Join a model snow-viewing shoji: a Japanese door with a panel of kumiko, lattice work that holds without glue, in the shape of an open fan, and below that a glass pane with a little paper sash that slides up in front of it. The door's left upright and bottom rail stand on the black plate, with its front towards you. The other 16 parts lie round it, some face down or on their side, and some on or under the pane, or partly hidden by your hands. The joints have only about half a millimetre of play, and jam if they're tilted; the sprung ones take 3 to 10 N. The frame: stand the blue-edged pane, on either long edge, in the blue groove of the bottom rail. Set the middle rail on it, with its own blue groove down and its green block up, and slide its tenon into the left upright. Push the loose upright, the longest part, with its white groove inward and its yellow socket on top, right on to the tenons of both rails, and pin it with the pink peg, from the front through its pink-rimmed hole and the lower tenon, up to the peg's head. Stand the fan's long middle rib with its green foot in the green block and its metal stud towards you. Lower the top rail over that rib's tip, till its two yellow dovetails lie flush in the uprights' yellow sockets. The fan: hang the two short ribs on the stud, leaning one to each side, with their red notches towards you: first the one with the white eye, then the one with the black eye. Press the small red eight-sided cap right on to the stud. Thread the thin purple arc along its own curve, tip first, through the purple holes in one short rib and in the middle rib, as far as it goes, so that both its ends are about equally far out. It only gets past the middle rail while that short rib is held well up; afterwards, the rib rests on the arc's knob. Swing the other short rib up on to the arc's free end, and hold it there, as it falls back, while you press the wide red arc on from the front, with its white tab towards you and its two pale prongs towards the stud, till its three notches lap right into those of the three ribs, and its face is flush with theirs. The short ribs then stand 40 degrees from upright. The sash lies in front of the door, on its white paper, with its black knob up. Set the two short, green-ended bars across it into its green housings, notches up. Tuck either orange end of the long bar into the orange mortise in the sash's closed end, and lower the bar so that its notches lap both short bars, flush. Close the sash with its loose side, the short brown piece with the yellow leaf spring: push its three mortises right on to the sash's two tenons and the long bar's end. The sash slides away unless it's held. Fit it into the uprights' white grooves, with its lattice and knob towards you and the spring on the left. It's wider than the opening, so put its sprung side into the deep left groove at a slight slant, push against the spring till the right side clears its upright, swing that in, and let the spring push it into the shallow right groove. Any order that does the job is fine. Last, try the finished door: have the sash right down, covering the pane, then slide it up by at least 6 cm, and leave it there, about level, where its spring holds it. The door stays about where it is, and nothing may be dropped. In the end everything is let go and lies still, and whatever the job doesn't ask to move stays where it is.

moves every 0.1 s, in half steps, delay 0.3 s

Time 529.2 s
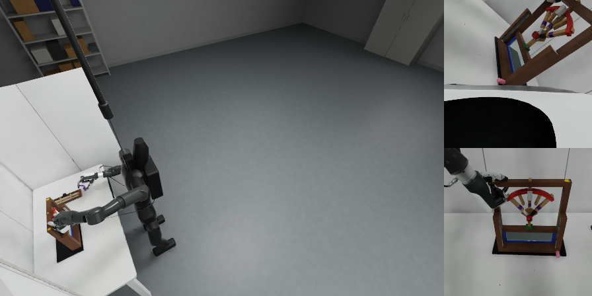C546 R208885504498526404432429482045e285903586 L218843407404501526500600496017e316793397

L501506503
L501506503
L502500501500500500516
L503496499502500501516
L501494498502502501510
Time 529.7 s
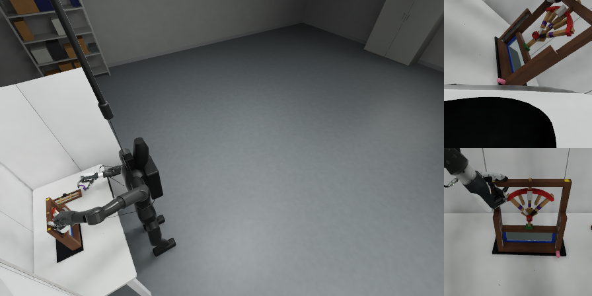C546 R208885504498526404432429482045e285903586 L218843407403501526500600496017e316793397

L500490500499502502505
L509488494
L520488492
L527488489
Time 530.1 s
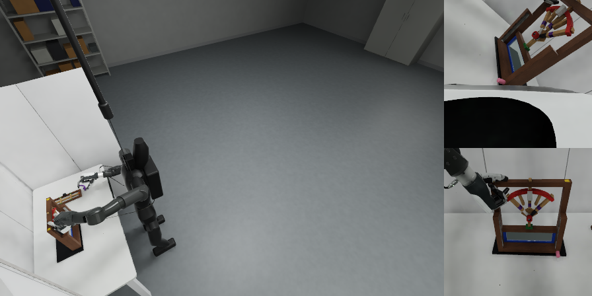C546 R208885504498526404432429482045e285903586 L218844407404501526500600497027e317794397

L528490487
L522488486e523480498
L518486483e521478502
L516482487
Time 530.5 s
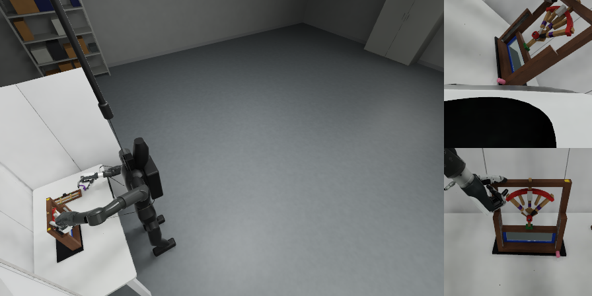C546 R208885504498526404432429482045e285903586 L222844407404501528500600497027e319793396

L514478490
L513476492
L506476494
L502476494498498506500
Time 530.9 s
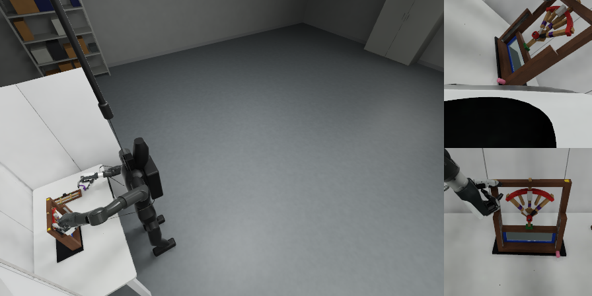C546 R208885504498526404432429482045e285903586 L226847405404504527503600496028e321791395

L498476496
L496476495
L496476495
L496478495
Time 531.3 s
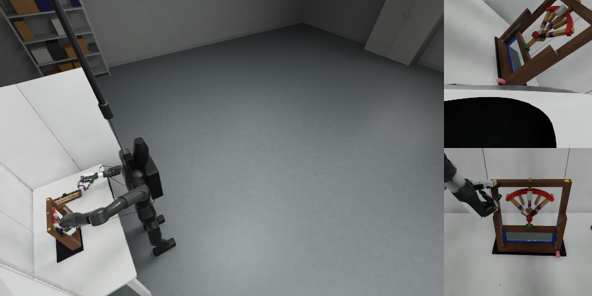C546 R208885504498526404432429482045e285903586 L227846405404504527503600497028e323791395

L496482495
L498490496
L498494499
hold
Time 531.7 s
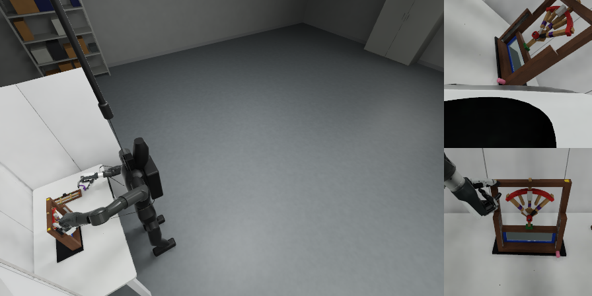C546 R208885504498526404432429482045e285903586 L227845405404502527501600496028e324790395

hold
hold
hold
L508510520514500500500
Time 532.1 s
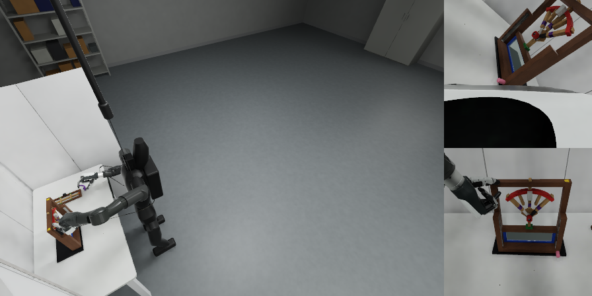C546 R208885504498526404432429482045e285903586 L227844404404502526501600496028e324791394

L516520540526502501500
L514530558534504499505
L509536562537502496505
L502536564538502494506
L500532568538504497505e487550479
L500530565538504497506e488558478
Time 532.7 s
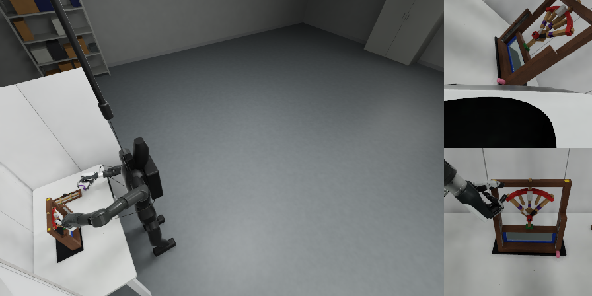C546 R208885504498526404432429482045e285903586 L228846413404495527499599516028e325794392

L502532562541500494505
L503530553539498492505
L504524555536500493505
L500518553538500494506e492568480
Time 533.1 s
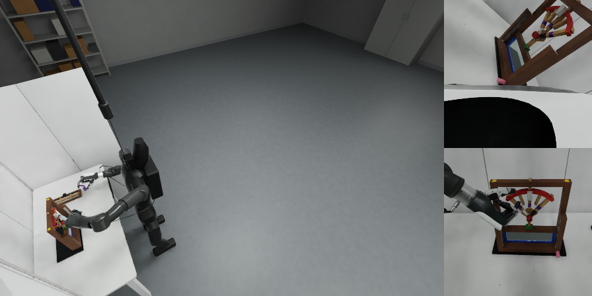C546 R208885504498526404432429482045e285903586 L227848425404488525499591540031e323801390

L500514553538500494505e495578479
L504520544542498492505
L506526541539498488505
Re507506493 L505518539538498490505
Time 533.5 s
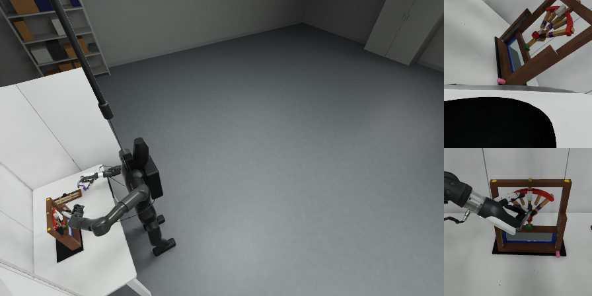C546 R208885504498526404432429482045e285903586 L226847435404482520498578562033e322809387

Re508506491 L502508540538498494505e496572492
L503504536538498494505e498580492
L504514529541498489505
L504520522539496488505
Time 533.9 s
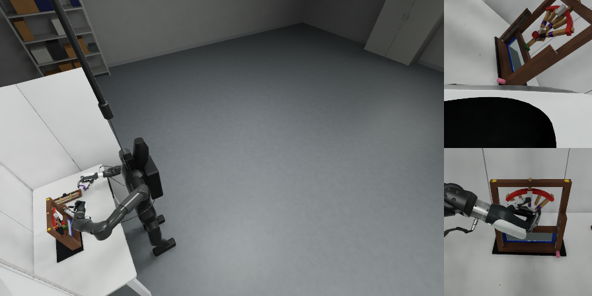C546 R208885504497526404432429483045e286903585 L226848441402483513500561579034e321820385

L503512524538496490505
L504504522537496491505e502570501
L505500521537498491500e505576503
L504510515539496488505
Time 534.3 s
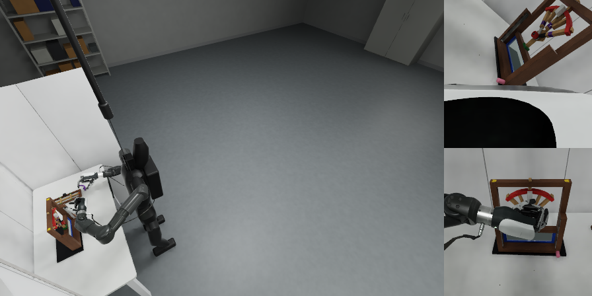C546 R208885504497526404432429483045e286904585 L226849444401487505499539592036e321831385

L503516509538496487500
L504510508537496489505
L504502505537494491500e509564508
L503502502537494491505e512570511
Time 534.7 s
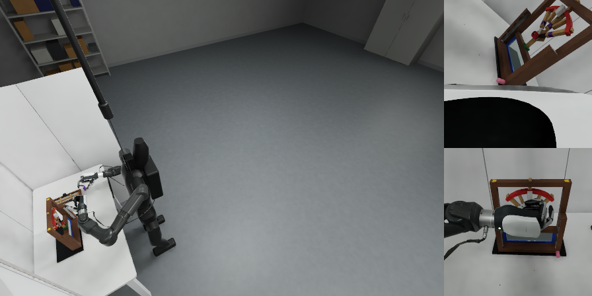C546 R208885504497526404432429482045e286904585 L226847447400492498497515599037e322841385

L504510501539496488500
R492484483502500511496 L505516496539496488505
R485470466504502522500 L506512492539494488500
R492448451499498526490 L506506492533494491505
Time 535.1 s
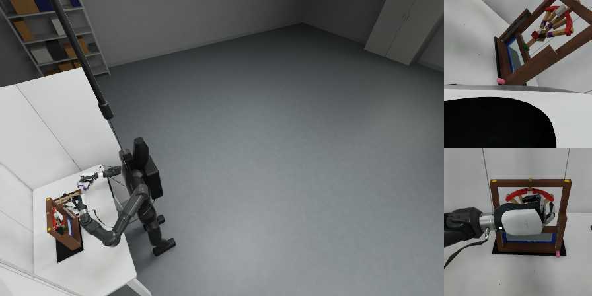C546 R208885504497526404432429482045e285904584 L226846446400498492493491599038e323850386

R501436448498494525491 L507504493529496493500e514554514
R505436453497492522500 L506504494526496493500e513556516
R515438452499490523492 L506512492528496490500
R525444449500490524492e473506465 L506518492528498490500
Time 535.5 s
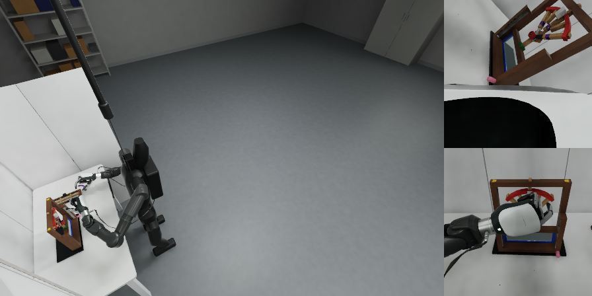C546 R206878497493528404444420480038e281905580 L226846443401506488487471595040e326858387

R528450451500490522500e477506465 L507512490524498492500
R534462446502492523491 L506510487526496493505
R539472439507494526491 L507508483529494493505e517548518
R538478444505494521500 L507508486526494493500e515548520
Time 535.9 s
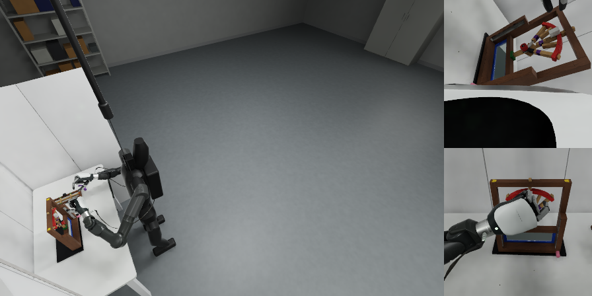C546 R210868488494528404458412477030e275905574 L227848441402515488482457588040e328865390

R536488443507496519492 L509516487527496492500
R538500436509500523491 L511520488530498491500
R532506445508500517500 L509516487524496492500
R528508444508502517500 L511514481526494493505
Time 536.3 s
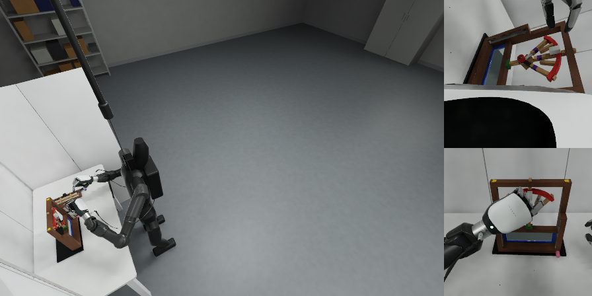C546 R216864478490533406474408471017e273907567 L228848437403520486477443579041e331871392

R524510439510508524500 L512514475532494492505
R522506452506504516500 L510512482523496494500e517538521
R518502452503504517489 L512516479523496494505e519542525
R512500446508510524489 L515522478533496491505
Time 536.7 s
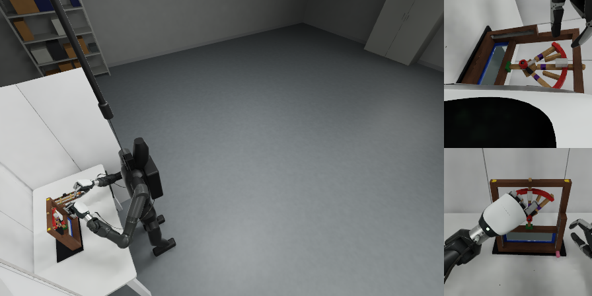C546 R221866467480539410487408463013e273908560 L230851433405528488471431567042e334876394

R518496430508508527500e507506432 L519530472538494490500
R516490429507508529500e508504428 L522532467538492490500
R510482432504508529500 L525530464537492491500
R507476432504508529500 L526532462537492491500
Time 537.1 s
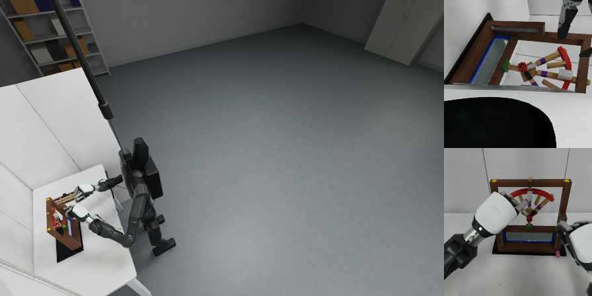C546 R223867457468540414500409458000e274909551 L232853428407535491465422552043e339882397

R503466435503508531500 L530534460537490491500e540544534
R499460437502508533500 L531536458537490491500e542546538
R494452438502508533500e484482427 L535538466539492492500
R489448437502508530500e487478423 L536542469537494491500
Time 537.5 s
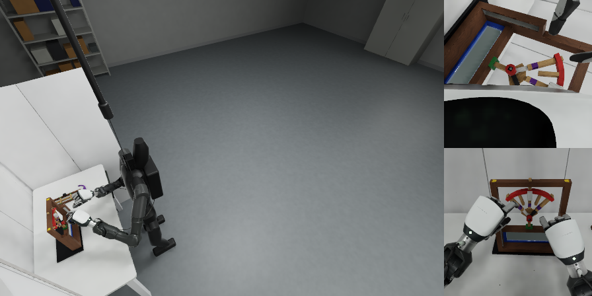C546 R224863445454535419516413453000e273909538 L236858420409542495458414530043e345887400

R492460458498506518500 L526530479523496494500
R482460462499506516500 L529530471523492494500
R472454459499506519500 L537530467532492495500e539530536
R478462468498504513500 L529526471524492497500e530528535
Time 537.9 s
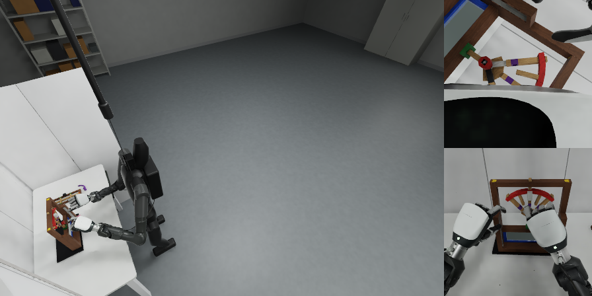C546 R223855434443527422530418450000e269905527 L242864414412547502453412510043e352893405

R493476486497502508500e502490472 L535534477525494495500
R501490496e514500483 L543538476532494495500
L556542463537490496500
L562544462537490496500
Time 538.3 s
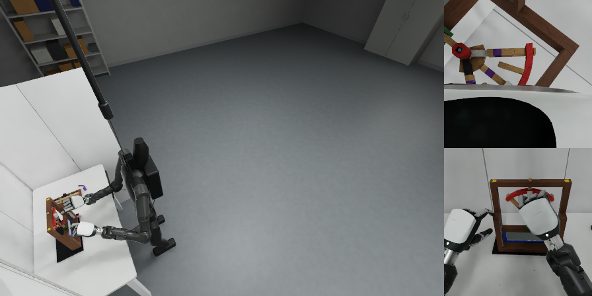C546 R219849429438521424535421449000e265901520 L247867409413548506451413493043e359896410

L542532473522492496500e539518536
L545530473519490496500e539518538
L556530475527490499500
L548528482526492498500
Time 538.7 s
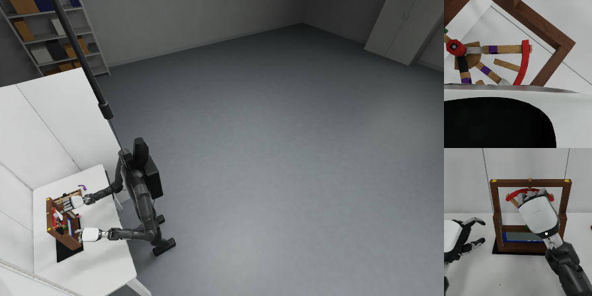C546 R219849429438521424535421450000e267901519 L256874402414549511450418472043e367899415

L549530480521492497500
L549526480522492500500
L551524479520492499500
L542522485516492498500
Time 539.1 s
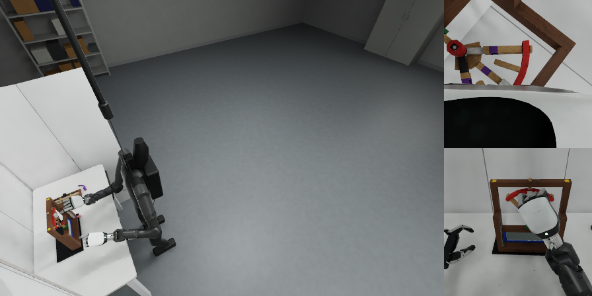C546 R219849429438521424535421450000e267901519 L264877398413547515451423458043e375901420

Re509502494 L535516487511494498500e525504527
Re509502494 L530512491510496499500
L523510494509496501500
L520510499509498501500
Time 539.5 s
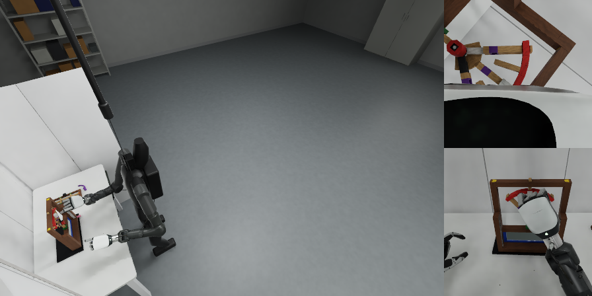C546 R219849429438521424535421450000e267901519 L272881394413546515453428449043e380901424

L518506498507498500500
L517504497507496500500
L517506497506496502500
L516506494507496500500
